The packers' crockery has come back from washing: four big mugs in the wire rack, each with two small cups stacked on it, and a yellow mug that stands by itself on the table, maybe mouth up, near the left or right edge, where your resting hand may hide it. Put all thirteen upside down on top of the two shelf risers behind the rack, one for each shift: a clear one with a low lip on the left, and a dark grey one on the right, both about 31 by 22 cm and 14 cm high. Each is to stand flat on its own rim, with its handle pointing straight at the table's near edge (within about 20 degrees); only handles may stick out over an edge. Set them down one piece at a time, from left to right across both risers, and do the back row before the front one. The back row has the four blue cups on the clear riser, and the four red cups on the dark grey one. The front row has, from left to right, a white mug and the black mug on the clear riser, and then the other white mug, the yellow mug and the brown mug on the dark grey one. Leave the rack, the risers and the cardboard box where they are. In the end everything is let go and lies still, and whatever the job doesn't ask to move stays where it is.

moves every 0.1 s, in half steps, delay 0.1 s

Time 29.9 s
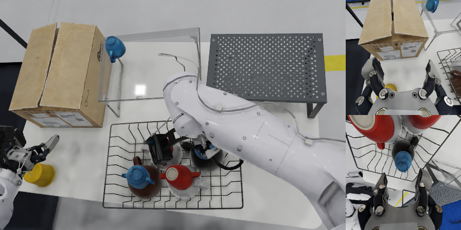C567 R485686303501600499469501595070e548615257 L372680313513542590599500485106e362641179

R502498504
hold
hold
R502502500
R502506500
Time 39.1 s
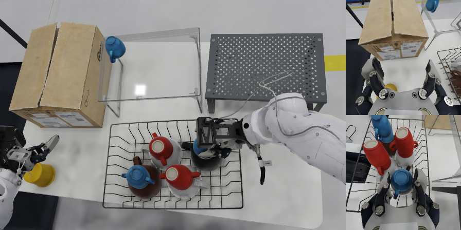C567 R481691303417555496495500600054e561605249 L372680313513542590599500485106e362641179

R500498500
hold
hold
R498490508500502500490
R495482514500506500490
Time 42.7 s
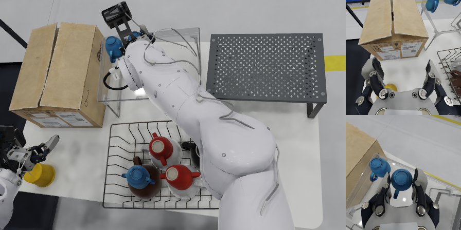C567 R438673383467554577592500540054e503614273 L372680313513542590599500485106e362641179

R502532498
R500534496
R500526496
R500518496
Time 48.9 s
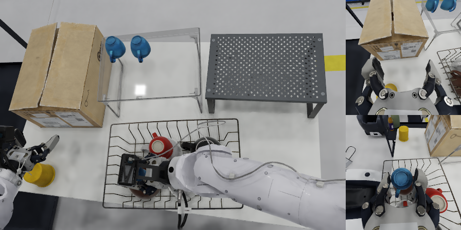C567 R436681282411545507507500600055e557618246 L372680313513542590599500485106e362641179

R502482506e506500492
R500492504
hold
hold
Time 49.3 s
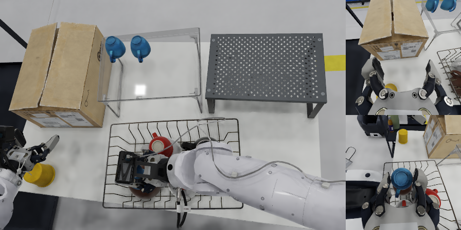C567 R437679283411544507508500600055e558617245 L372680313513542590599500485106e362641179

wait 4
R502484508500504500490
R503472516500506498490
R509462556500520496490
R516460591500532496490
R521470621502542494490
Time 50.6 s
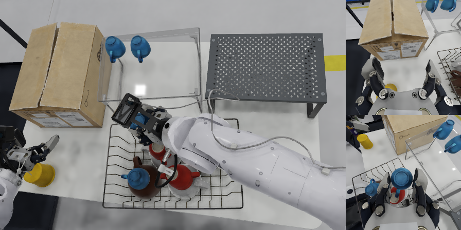C567 R445670322430553548556499583055e553618250 L372680313513542590599500485106e362641179

R520490635494550494490
R518484637494550496490
R518482639494548496490
R518484639494548496490
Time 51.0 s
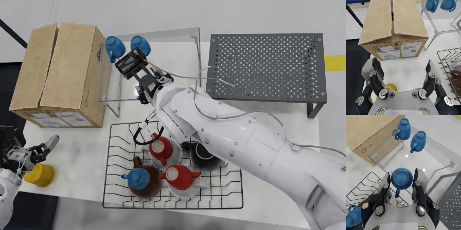C567 R451669350454559566582500557055e540621258 L372680313513542590599500485106e362641179

R518482641494550496490e392504553
R516490633494548498490e380498549
R514500626494546500490
R510522592496534498490
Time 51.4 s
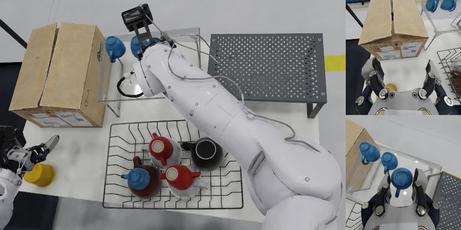C567 R457669377481563575597500525055e520620268 L372680313513542590599500485106e362641179

R505534562498522500490
R501550528498510500490
R500546510
R498532500
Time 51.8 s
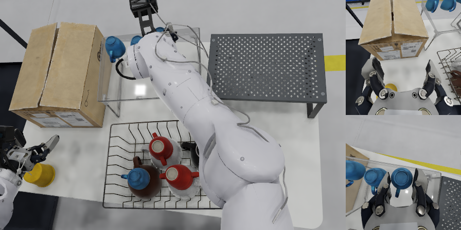C567 R458677386488564576599500515055e505618271 L372680313513542590599500485106e362641179

R498520498
R496506500500502500514
R496502500500500500508
R498502498500500500505
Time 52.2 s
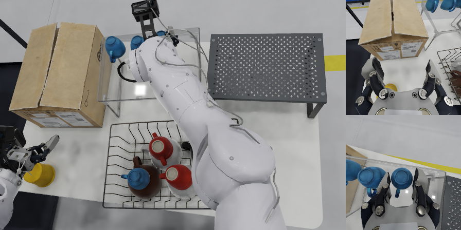C567 R457679386488564576599500515062e502618271 L372680313513542590599500485106e362641179

R500500500
hold
hold
hold
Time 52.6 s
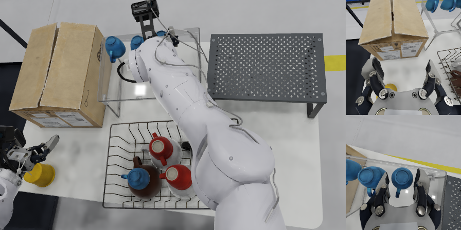C567 R457680385489564576599500515062e503618271 L372680313513542590599500485106e362641179

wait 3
R500488500
R500476500
R502456498498498500500
R502442494
R494460466494486498500
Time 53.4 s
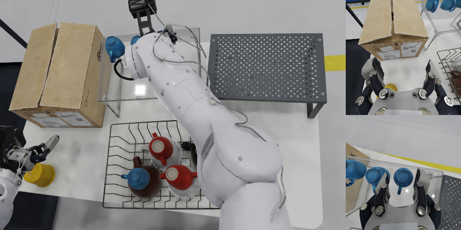C567 R457672384488565575599501515062e508618271 L372680313513542590599500485106e362641179

R487490437486474497500
R488516400478464491500
R483522379473456489500
R478522369471454487508
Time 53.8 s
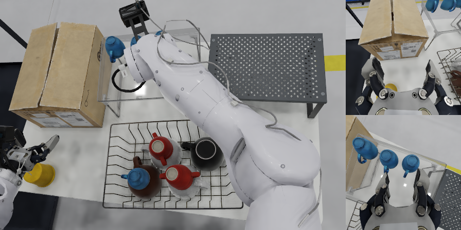C567 R452673365474576559592500539062e520618270 L372680313513542590599500485106e362641179

R482522369473454483508e545508482
R478520369475454481506e529508485
R478520367475456481500
R476520367479454479500
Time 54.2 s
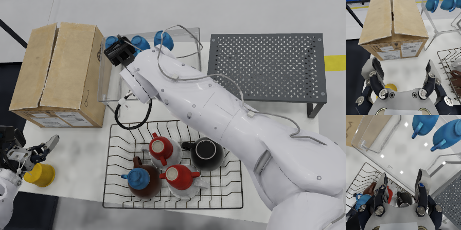C567 R447677337470589533574500567069e527618268 L372680313513542590599500485106e362641179

R478518369481452477500
R476518369483452473500
R476518371485454473500
R470516367487452473500
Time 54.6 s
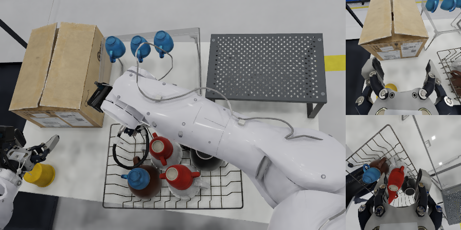C567 R443682310480597511547499588069e526617269 L372680313513542590599500485106e362641179

R472516369489452470500
R475514383493456474500e453474526
R478512401495462478500e453468526
R489506444499476486500
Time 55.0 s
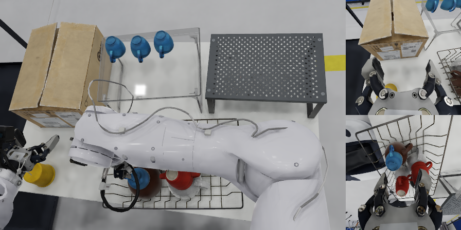C567 R438685286497600501518499598069e518614272 L372680313513542590599500485106e362641179

R493502470500488492500
R500500490e490478510
Re496480510
R502498506
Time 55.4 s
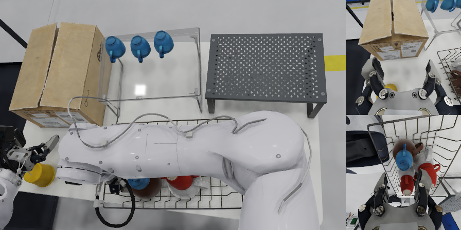C567 R437685282501600500513499599069e514611274 L372680313513542590599500485106e362641179

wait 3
R498502502
R496506504500500498500
R496518502e484478511
R498530500500500498500e483474513
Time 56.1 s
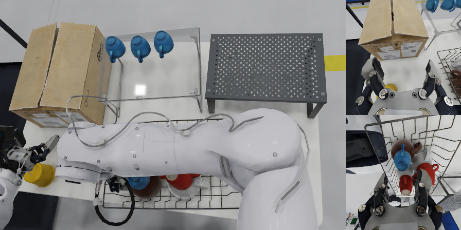C567 R436687282501600500513500599069e513610275 L372680313513542590599500485106e362641179

R504540506
R504548504
R502546498
R502540496e484492503
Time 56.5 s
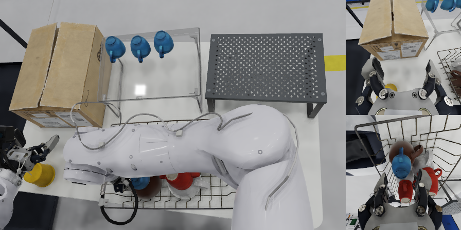C567 R437696283502600501513499599069e511608276 L372680313513542590599500485106e362641179

R500524496e484482509
R504510504
R500502502500500500460
R500502500500500500460
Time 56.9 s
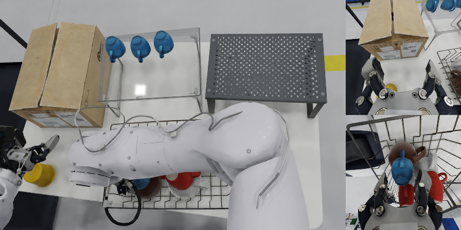C567 R437699283502600501513499599059e509608276 L372680313513542590599500485106e362641179

R500500500500500500467
R500500498500500500476
R500500498500500500476
R500500500500500500476
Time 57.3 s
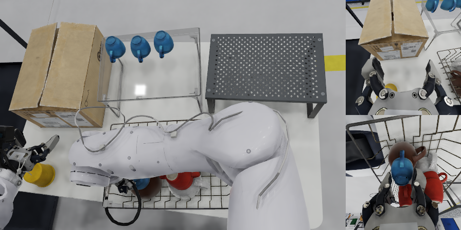C567 R437699283502600501513499599049e509607276 L372680313513542590599500485106e362641179

R500496500
R500490498
R500490498500486500490e492474510
R500494502500472500490e491468512
R500496506500450498490
R500498504500432500490
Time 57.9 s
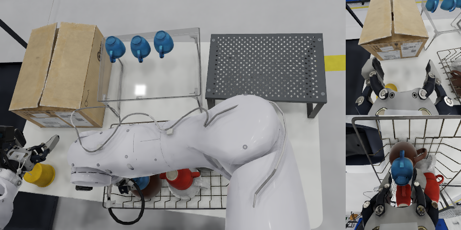C567 R437698282502600500491500600049e508602278 L372680313513542590599500485106e362641179

R500498504500428500490
R502498502500426498490
R500498504500426500490
R500498504500426500490
